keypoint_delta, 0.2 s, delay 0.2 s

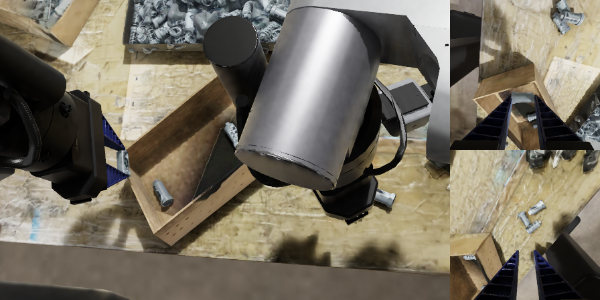R -48 618 120, 0 100 0, 47 0 -88, 24. L -306 617 163, 0 100 0, -15 0 99, 35. Camera 714, -25 93 26, 96 26 0

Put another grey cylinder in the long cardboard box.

R521524483533501506470501489 L531500490498500464500499536
